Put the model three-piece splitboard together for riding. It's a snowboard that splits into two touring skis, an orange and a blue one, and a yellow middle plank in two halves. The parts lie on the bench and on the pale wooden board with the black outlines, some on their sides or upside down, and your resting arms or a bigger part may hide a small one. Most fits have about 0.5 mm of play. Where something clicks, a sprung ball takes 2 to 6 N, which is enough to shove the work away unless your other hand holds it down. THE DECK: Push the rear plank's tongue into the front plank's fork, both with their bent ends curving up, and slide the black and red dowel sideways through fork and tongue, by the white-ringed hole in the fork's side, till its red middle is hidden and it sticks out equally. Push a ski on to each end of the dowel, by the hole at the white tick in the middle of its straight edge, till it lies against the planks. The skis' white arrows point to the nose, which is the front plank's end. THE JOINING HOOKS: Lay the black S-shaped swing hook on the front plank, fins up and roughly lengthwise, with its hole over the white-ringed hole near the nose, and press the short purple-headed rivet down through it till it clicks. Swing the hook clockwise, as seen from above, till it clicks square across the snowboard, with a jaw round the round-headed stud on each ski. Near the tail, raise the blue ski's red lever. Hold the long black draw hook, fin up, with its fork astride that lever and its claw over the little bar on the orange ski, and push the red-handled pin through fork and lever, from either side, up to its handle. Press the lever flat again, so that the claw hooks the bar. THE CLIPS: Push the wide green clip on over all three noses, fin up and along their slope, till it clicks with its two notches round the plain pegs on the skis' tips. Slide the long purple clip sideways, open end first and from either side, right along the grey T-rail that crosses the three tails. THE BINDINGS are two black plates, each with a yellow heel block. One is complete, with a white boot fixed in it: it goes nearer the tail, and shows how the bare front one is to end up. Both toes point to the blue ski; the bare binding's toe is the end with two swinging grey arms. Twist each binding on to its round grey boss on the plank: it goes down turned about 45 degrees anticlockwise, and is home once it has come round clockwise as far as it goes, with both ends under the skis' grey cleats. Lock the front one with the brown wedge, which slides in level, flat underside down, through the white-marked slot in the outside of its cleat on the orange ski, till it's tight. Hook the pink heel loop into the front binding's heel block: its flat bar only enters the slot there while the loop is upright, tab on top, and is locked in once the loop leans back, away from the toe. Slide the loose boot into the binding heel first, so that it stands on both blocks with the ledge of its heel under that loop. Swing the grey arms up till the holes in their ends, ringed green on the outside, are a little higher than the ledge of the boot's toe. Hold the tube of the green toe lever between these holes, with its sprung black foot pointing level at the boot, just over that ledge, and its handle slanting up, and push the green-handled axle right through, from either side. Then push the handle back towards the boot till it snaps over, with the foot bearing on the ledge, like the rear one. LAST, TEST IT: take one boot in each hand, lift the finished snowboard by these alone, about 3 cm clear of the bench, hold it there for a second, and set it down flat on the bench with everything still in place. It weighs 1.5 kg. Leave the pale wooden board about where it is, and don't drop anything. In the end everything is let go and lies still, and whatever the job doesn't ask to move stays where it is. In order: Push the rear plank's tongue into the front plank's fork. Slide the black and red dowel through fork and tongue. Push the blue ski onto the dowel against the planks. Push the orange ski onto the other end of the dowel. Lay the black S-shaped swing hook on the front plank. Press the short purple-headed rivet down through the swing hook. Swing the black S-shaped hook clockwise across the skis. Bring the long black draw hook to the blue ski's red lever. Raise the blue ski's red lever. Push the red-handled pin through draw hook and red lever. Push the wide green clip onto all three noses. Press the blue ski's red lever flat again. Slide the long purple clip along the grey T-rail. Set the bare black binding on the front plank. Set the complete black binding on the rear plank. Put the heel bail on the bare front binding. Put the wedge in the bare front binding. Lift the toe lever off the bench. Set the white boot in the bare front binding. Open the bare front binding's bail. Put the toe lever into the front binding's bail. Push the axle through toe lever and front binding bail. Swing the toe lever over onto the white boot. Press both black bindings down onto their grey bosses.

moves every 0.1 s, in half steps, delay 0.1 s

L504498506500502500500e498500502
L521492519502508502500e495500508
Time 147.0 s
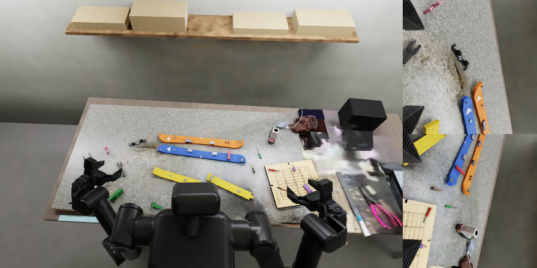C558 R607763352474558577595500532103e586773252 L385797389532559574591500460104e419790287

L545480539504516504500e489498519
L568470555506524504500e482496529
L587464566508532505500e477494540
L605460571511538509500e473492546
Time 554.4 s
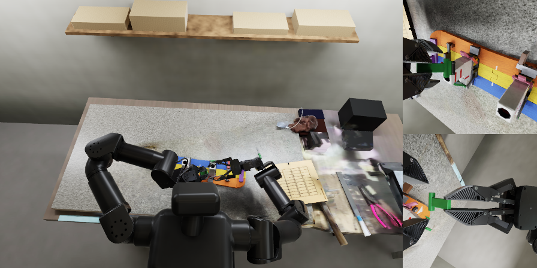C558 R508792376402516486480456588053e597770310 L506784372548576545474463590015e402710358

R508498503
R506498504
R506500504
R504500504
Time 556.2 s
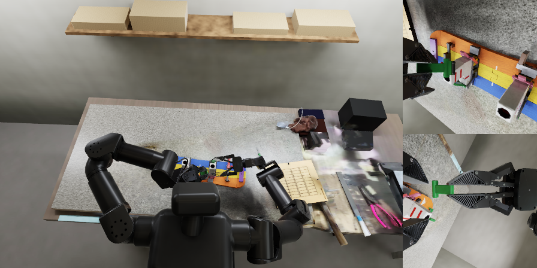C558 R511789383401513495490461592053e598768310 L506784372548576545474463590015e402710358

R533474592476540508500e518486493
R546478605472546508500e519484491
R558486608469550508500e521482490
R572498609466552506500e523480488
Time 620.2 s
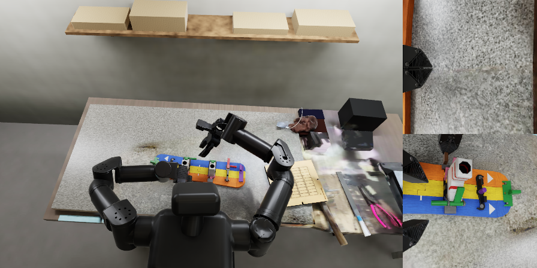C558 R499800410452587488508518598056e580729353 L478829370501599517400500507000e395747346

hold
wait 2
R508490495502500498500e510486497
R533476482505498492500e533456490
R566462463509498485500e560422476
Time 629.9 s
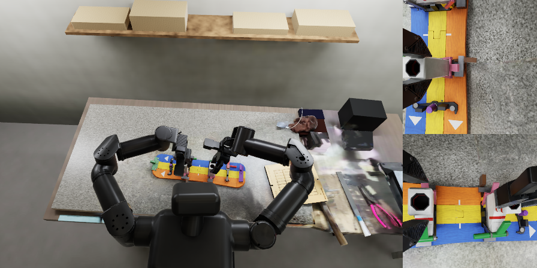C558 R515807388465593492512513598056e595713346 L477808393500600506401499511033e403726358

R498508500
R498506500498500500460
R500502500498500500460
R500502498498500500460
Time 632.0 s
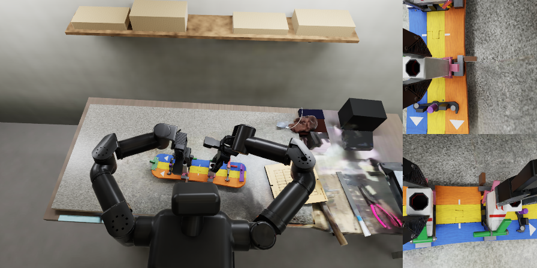C558 R515803387464593491515515598040e596711345 L477803391501600504401500514033e402724358

R499476510 L499476512
R499484510 L499484510
R499490508 L499488508
R499490508 L501488508
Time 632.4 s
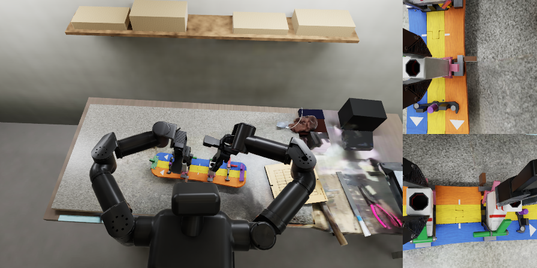C558 R515800387464593491515515598040e596710345 L477801392501600504401500516033e402723358

R499490510 L501488508
R499490510 L499488508
R499490508 L499488508
R499490508 L501488508
R499490508 L501488508
R499490510 L499488508
R499490510 L499488508
R499490508 L501488508
R499492508 L501490508
R499492508 L499490508
R499492508 L499488508
R499492508 L501488508
R499492508 L501490508
R500494506 L500490506
R500496506 L500490506
R500496504 L500490506
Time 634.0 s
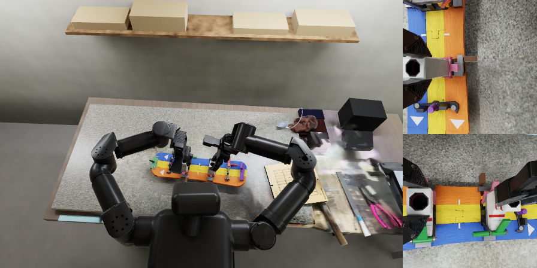C558 R515800387464593491515515598040e596710345 L477801392501600504401500515033e402723358

R500496504 L500490506
R500498504 L500490506
R500498504 L500490506
L500490504
L500494504
L500496502
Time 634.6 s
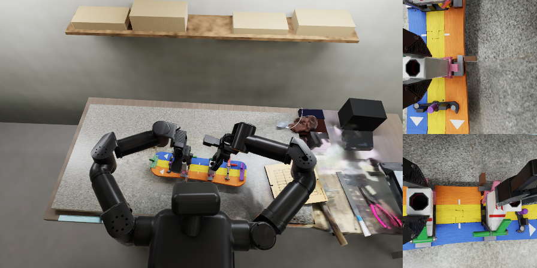C558 R515799388464593492515514598040e596710345 L477800392501600505401500516033e402723358

hold
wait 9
R500508500 L500508500
R500516500 L500516500
R500522498 L500522498
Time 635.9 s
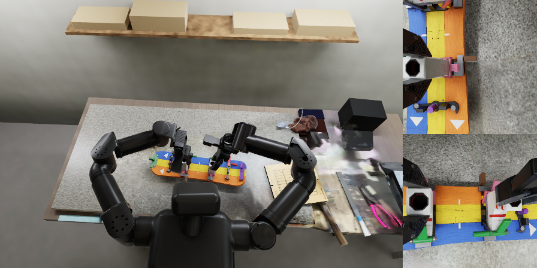C558 R515800388464593492515514598040e596710345 L477800393501600506401500516033e402723358

R500524496 L500526496
R500524496 L500526496
R500524494 L500526496
R500526494 L500526496
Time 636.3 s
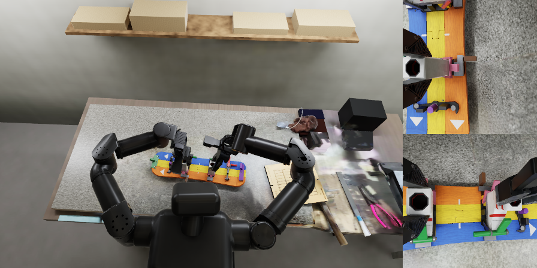C558 R515803388464593493515514598040e596712345 L477804393501600506401500516033e403724358

R500526494 L500526496
R500522494 L500522496
R500516494 L500518496
R500514496 L500514496
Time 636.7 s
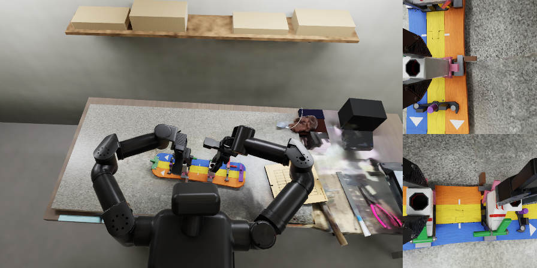C558 R515807388464593493515514598040e595713346 L477807393501600506401500516033e403726358

R500512496 L500512496
R500510494500502500517 L500510496500500500522
R500506494500502500517 L500508496500500500522
R499504492498500500515 L500506496498500500520
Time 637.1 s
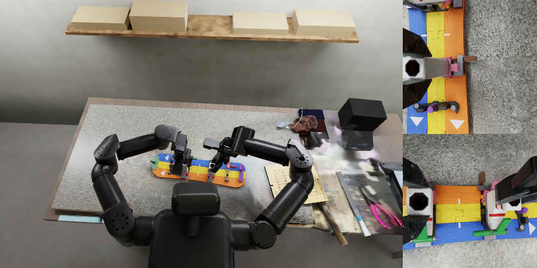C558 R515807390464593495516512598050e595714346 L477808393501600506401500516045e403726358

R499508488496498498506 L498506498498498500509
R501510488 L498506498
R501510488 L500506496
R501510486 L500508496
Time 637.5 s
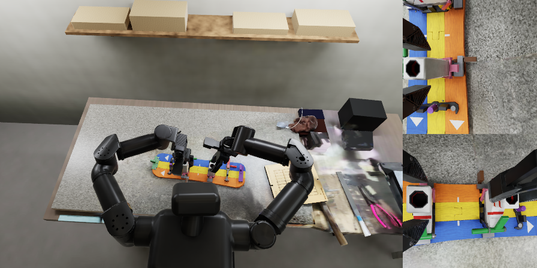C558 R515807390464593494516512598055e595714345 L477808393501600506401500515054e403726358

R501510486 L498508496
R505500486 L498496496
R509490487 L498486494
R511484489 L498480496
R509484489 L498480496
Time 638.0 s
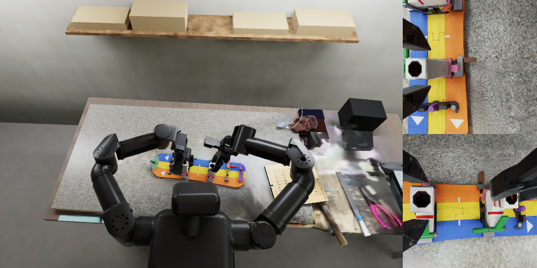C558 R516805390464593494516512598055e596713345 L477806393501600506401500515054e403725358

R509484487 L498480498
R509484487 L498480498
R511482489 L496478496
R511480489 L496478496
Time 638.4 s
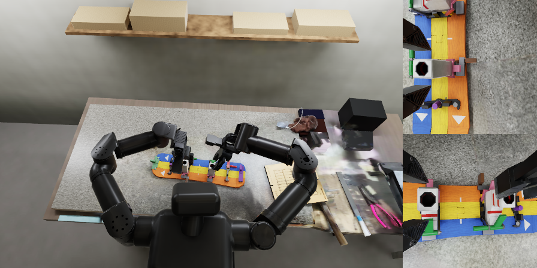C558 R518800390464593494516512598055e597710344 L477800392501600506401500515054e402723358

R509488489 L496486498
R515494487 L486492499
R523496486 L478492500
R527496486 L472490500
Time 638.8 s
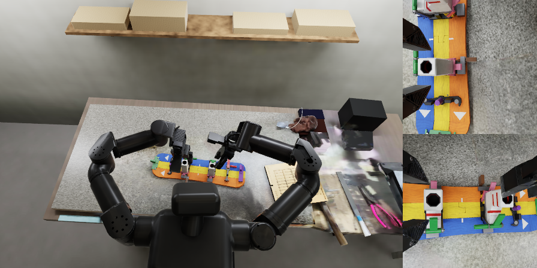C558 R520796390464593494516512598055e599708342 L475796392501600506401500515054e401721357

R525494486 L474490500
R525494486 L472490500
R523494488 L474490498
R513502487 L484498499
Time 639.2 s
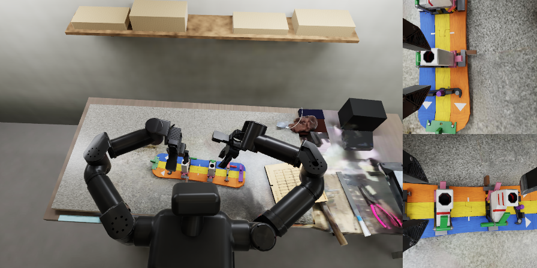C558 R525793390464593494516512598055e602707339 L471793393501600506401500515054e397719356

R505508486 L494504498
R501510486 L498506498
R499510486 L498506498
R499510488 L498506496
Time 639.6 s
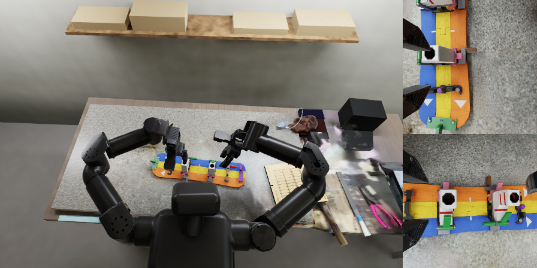C558 R527792390464593494516512598055e603706338 L469792393501600506401500515054e396719355

R499510488 L498508496
R499510486 L498508498
R499510486 L498508498
R499510488 L498508498
R499510488 L498506496
R499510488 L498506496
R499510488 L498508498
R499510488 L498508498
R499508488 L498508496
R499506492 L498508496
R500504494 L498508498
R500502496 L498508498
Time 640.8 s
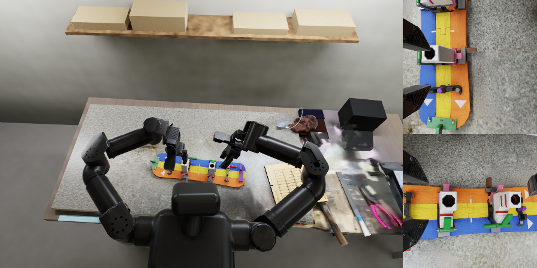C558 R526793389464593493516513598055e603706338 L469792393501600506401500515054e396719355

R500502496 L498508498
R500502496 L498508496
R502502496 L498508496
R502502496 L498506496
R500502496 L498506496
R500502498 L498506498
L498506498
L498506496
L498506496
L498506496
L498506498
L500506498
L500506496
L500506496
L500506496
L500506496
L500506496
L498506498
L500504498
hold
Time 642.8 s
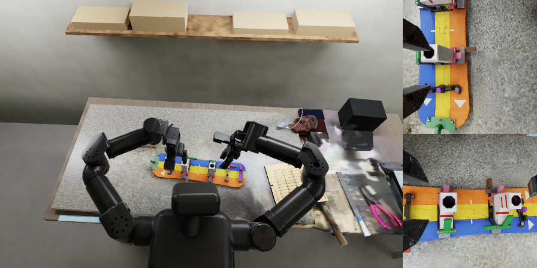C558 R526793389464593493516514598055e603706338 L469793392501600506401500515054e396719355

done
